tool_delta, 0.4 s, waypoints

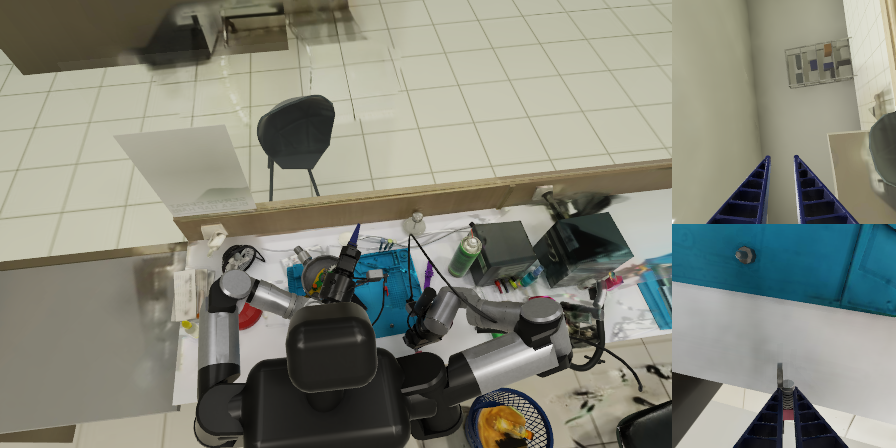R 229 1267 277, -16 98 -7, 94 17 30, 10. L 41 963 549, 37 -13 92, -11 98 18, 21. Camera 1323, -2 86 51, 100 2 0

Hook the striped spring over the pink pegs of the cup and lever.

R625546463483511551490 L500500500500500500499
